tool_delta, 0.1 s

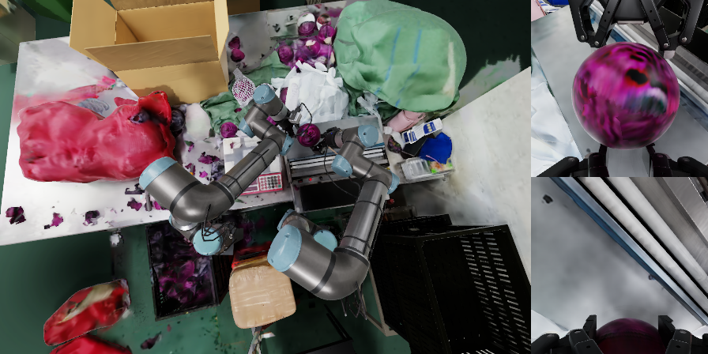R 235 973 387, -38 88 27, -58 -1 -81, 70. L 144 979 440, 52 85 -12, -42 13 -90, 40. Camera 1198, -1 98 22, 100 1 0

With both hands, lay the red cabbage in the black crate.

R497501496500500500501 L506499495501500501499
